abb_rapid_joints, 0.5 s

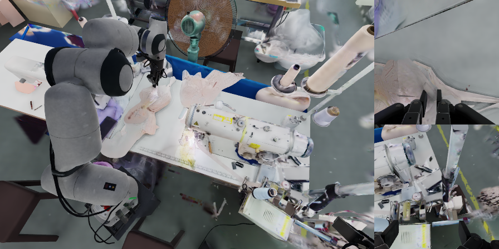R joints -1 -64 -9 -162 -5 126 -6, 349 -354 397, 48 2 -88, 2 -100 -1, 89. L joints 27 37 -4 -93 8 111 -77, 535 568 86, -34 -4 -94, 93 9 -34, 19. Camera 134 23 920, 34 26 -91, 61 -79 0
T_ROB_R: MoveAbsJ [-0.6,-64.4,-9.2,-162.2,-5.2,126.3,-6.0], vmax, fine, tool0;
T_ROB_R: g_MoveTo 89.2;
T_ROB_L: MoveAbsJ [26.9,37.4,-3.6,-92.9,8.0,110.8,-77.0], vmax, fine, tool0;
T_ROB_L: g_MoveTo 18.6;

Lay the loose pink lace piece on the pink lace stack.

T_ROB_L: MoveAbsJ [26.7,37.7,-3.4,-92.4,8.0,110.2,-77.0], vmax, fine, tool0;
T_ROB_L: g_MoveTo 59.8;
